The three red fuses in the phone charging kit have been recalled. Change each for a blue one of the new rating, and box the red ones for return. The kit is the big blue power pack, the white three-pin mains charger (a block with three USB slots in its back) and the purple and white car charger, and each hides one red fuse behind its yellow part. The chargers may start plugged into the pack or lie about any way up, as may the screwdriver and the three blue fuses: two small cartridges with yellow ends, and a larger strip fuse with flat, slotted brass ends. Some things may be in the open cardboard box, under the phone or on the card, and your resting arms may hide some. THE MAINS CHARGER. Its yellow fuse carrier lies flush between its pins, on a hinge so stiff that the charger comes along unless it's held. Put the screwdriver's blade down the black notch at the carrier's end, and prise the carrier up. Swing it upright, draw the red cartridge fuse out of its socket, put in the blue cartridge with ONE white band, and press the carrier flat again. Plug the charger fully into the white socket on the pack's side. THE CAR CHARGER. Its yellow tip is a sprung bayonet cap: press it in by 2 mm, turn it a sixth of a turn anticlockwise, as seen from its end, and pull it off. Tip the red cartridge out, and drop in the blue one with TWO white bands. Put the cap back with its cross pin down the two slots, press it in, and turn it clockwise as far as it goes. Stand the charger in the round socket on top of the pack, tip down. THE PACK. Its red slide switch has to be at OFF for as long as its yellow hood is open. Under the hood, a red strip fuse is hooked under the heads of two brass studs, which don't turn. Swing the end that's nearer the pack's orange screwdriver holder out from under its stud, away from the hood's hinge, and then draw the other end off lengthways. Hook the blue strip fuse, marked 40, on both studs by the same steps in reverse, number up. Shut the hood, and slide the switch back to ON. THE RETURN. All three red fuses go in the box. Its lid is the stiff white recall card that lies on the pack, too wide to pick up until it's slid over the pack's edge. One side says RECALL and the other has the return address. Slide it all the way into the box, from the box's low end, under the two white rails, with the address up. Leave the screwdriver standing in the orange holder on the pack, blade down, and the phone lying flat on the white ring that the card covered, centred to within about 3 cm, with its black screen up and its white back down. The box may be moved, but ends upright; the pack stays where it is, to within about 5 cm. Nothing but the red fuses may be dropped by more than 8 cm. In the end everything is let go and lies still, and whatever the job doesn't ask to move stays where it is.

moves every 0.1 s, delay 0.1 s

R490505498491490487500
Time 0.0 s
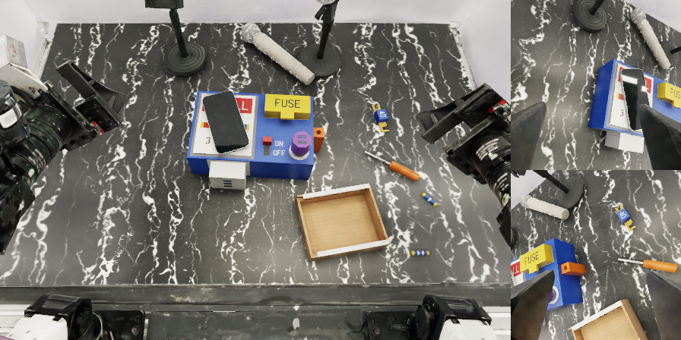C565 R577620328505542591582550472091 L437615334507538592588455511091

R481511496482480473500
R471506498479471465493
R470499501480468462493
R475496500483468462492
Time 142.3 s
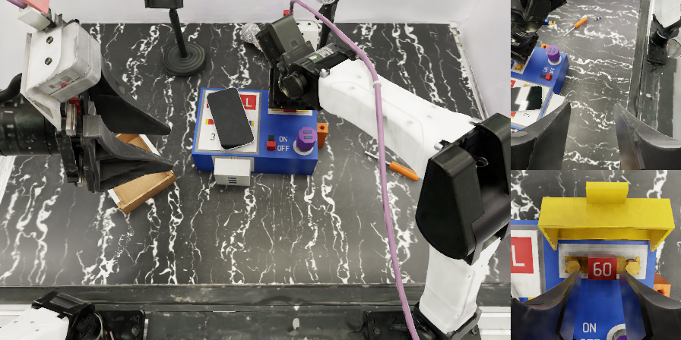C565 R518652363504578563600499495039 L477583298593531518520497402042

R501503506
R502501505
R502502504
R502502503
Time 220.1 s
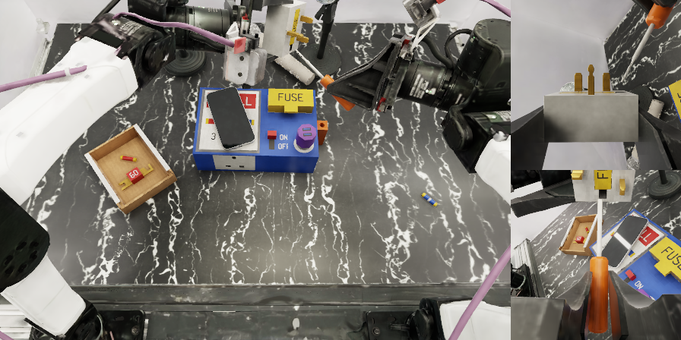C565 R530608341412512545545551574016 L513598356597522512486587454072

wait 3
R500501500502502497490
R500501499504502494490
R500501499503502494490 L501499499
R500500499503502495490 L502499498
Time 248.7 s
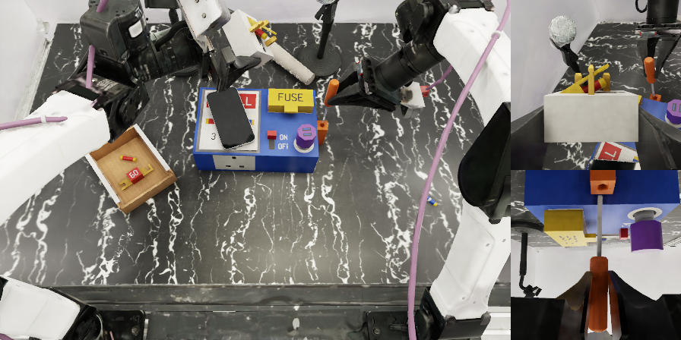C565 R537641354446584497499495400016 L499601356589505545541532415072

R500515500496500500490
R500514500496499500490
R500511499
R500508499
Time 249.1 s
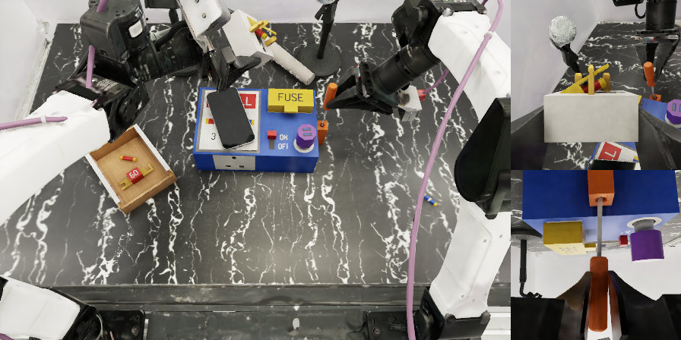C565 R537644354446584494499492400016 L499601356589505545541532415072

R500504498
R500502498
R500502498
R500502498
R500502499
R500502499
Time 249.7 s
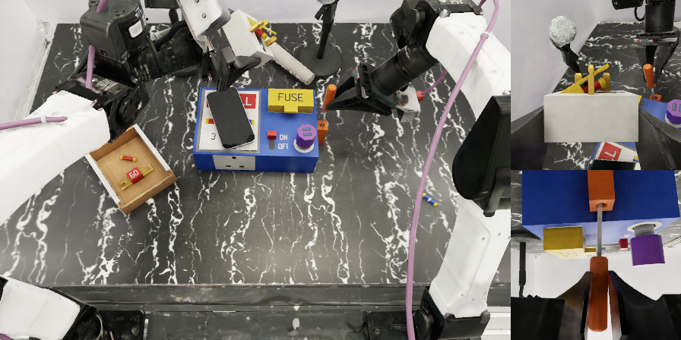C565 R537645354446584493500492400016 L499601356589505545541532415072

R500502499
hold
hold
hold
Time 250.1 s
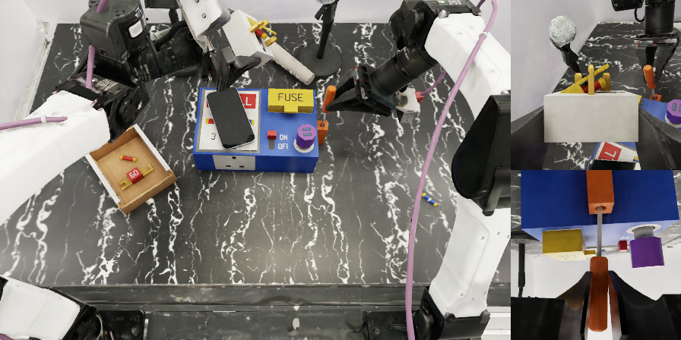C565 R537646354446584493500491400016 L499601356589505545541532415072

hold
hold
R499511505506501500490
R499522509512501501490
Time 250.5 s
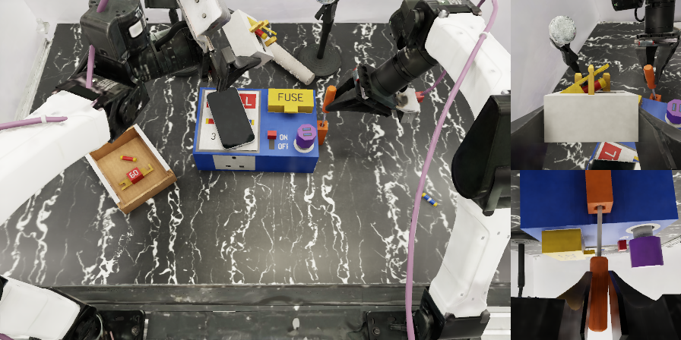C565 R537646354446584493500491400016 L499601356589505545541532415072

R499534502510501501490
R500533496509501501490
R500514497509500501490
R500500498507500500490
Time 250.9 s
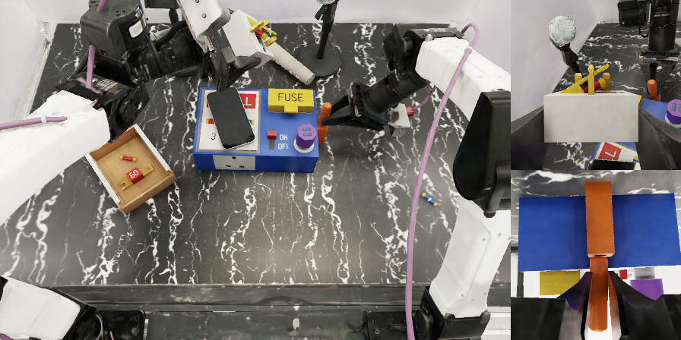C565 R537658353445583496500496400016 L499601356589505545541532415072

R501498500505501499490
R501498500504501499490
R502498499503501498490
R502498499503501498490
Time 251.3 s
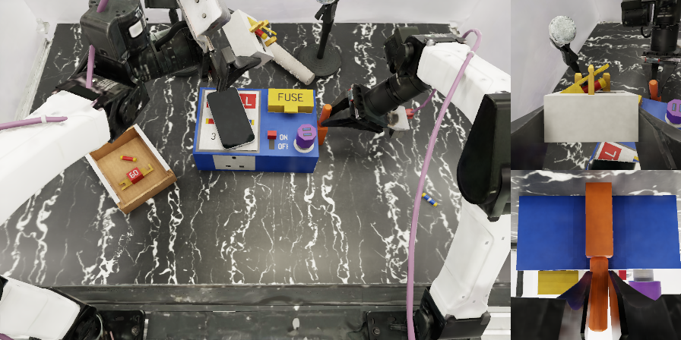C565 R537658353445583498500497400016 L499601356589505545541532415072

R501498499
R502498500
R501498501
hold
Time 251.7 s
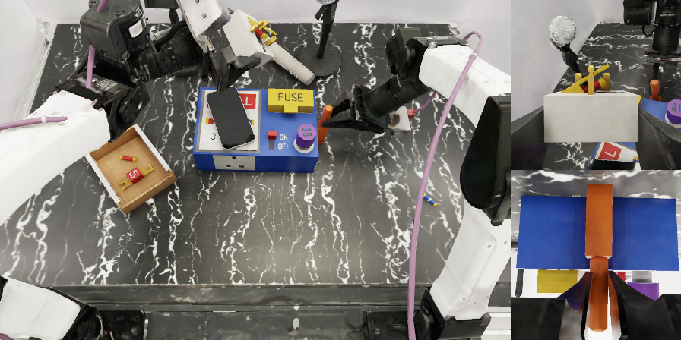C565 R538658353446584500500500400016 L499601356589505545541532415072

hold
hold
hold
hold
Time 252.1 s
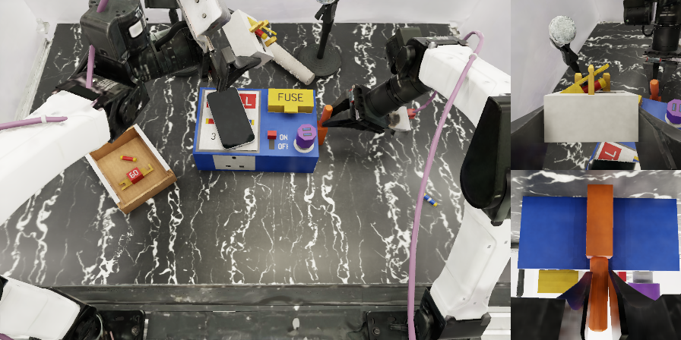C565 R538658353446584500499499400016 L499601356589505545541532415072

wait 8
R500499496498499501521 L506508489487503500490
R500499492496499500521 L513516477474506501490
R502484491496499500519 L520514466463509501490
R504469492496499501500 L527504458458511500490
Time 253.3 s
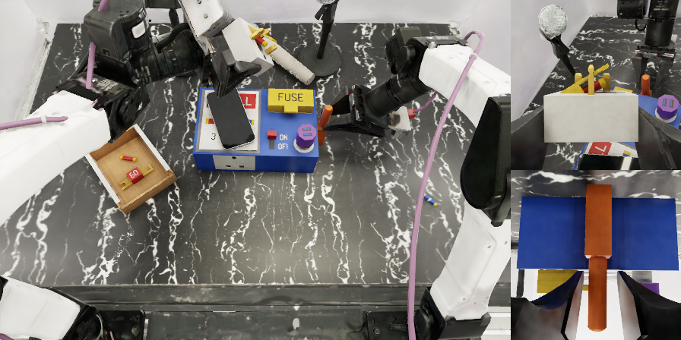C565 R538657352447585499499498400036 L500607353590513541538519409072

R505456499500499501500 L531492454458511499490
R505450503503499501500 L531489453457511499490
R505466500 L529497454456510500490
R504485496 L527504457455510501490
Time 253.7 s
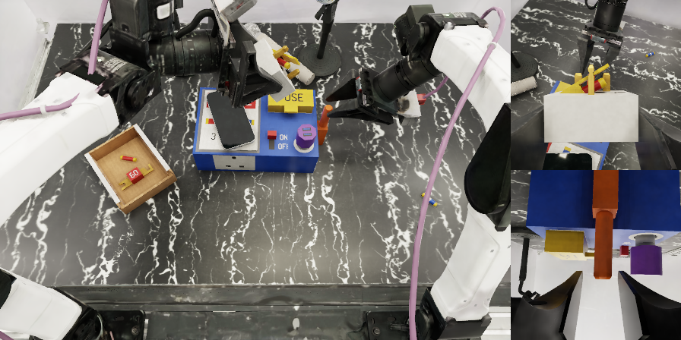C565 R539643354446584504499504400036 L510604342594523524528485405072

R503501489497495500500 L523522463456509502490
R502508486497492499500 L519534468457509503490
R501492488508482498509 L513545475461508504490
R501476489517475496509 L508549481465506504490
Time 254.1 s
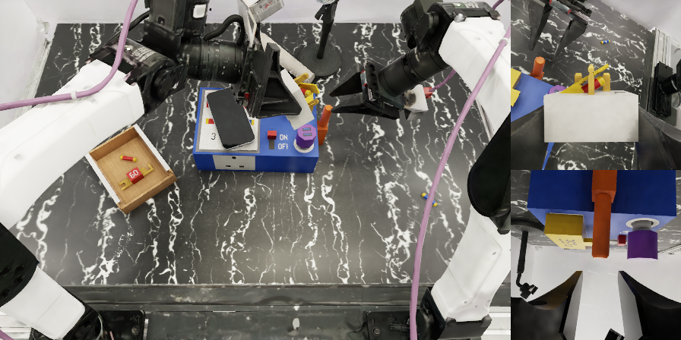C565 R540641352447585501503504400038 L517615335594533507523451416072

R500460492525468495506 L504536484474505502490
R500452494530465493500 L502523485481504501490
R499452492532463492500 L501508486487504499490
R497459490532462490500 L501499488492504498490
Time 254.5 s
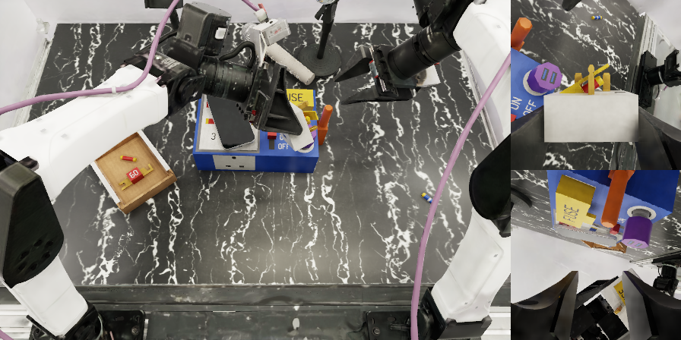C565 R541627353451586513531531410044 L518626334593537500525438426072

R496469488531461488500 L500497489493504498490
R496475489532461487500 L500497490494504498490
R495481489532462486500 L500497490494503499490
R495484489533462485500 L500498490494503499490
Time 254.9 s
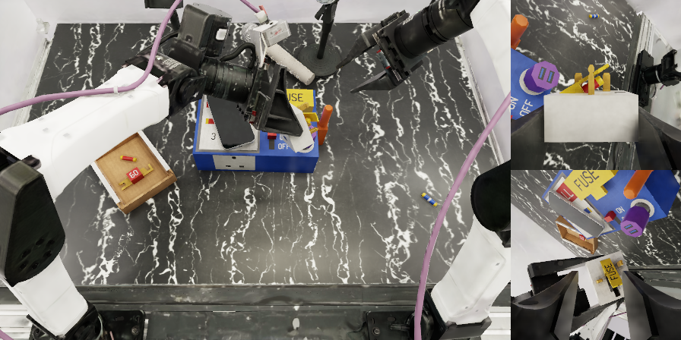C565 R540617349454586522561549438044 L518626333593536498523436426072

R493489488534462485500 L500498491495503499490
R493496488534462484500 L500499493496502500490
R492503487533463483500 L500499495497501500490
R492506490534463483500 L500500498
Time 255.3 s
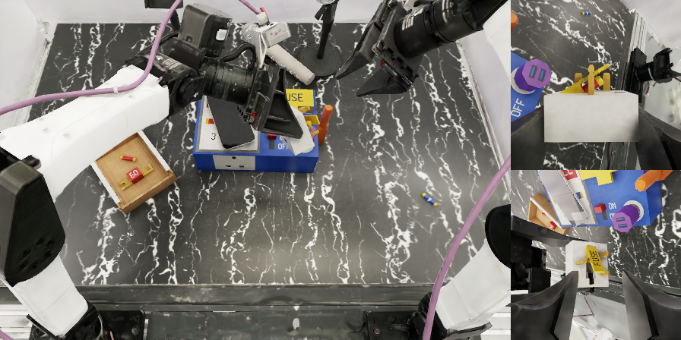C565 R538612341456584533583552479044 L518625331594535495521433428072

R491506492535464482500
R491505493536465482500
R490502495537466482500
R489501496538466482500
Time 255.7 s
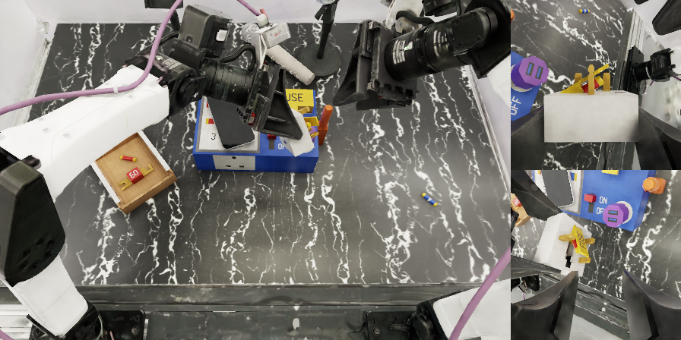C565 R536612333456579542590538522044 L518625331593535495521433429072

R487501495536469484500
R484502494534471485500
R480511503525479489500
R478520514517485492500
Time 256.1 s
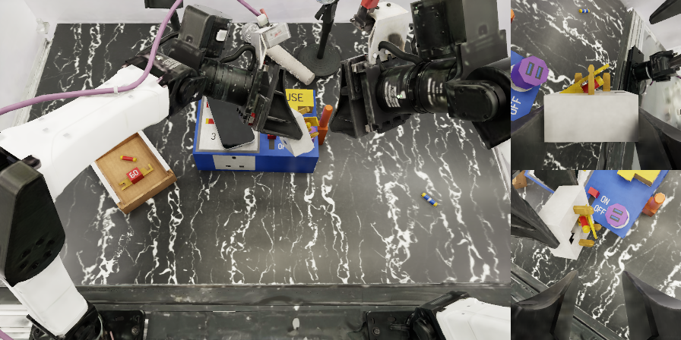C565 R532612325452571551582516555044 L518625331593535495521433429072

R480522522510491495500
R484523522506494496500
R488517519504496497500
R490513516503497498500
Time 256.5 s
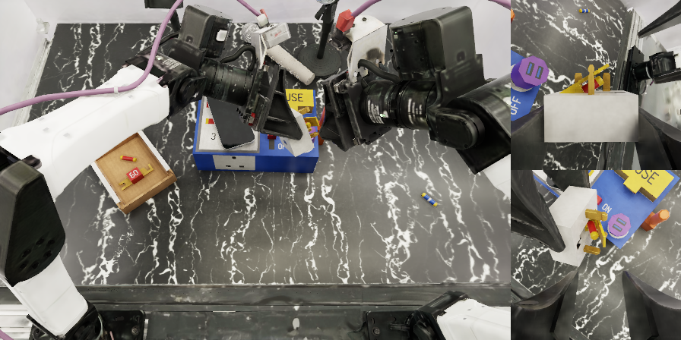C565 R529615327451569553579509561044 L518625331593535495521433429072

R491512514502497498500
R491512513502497499500
R491513512501497499500
R491513512501497499500
